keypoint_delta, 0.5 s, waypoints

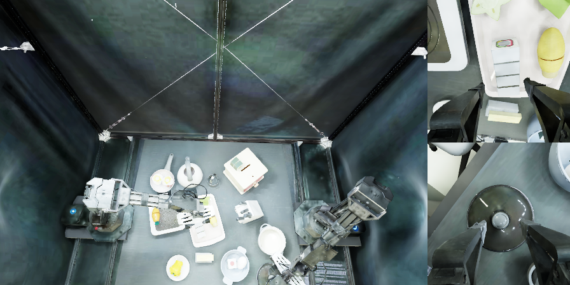R 267 1172 -36, -38 88 -29, -61 0 79, 39. L -52 1164 175, 0 99 -10, 96 2 27, 49. Camera 1241, 2 90 44, 100 -2 0

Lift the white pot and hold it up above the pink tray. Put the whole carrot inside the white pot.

R511464493458497529483487532 L446459535510492454499490462
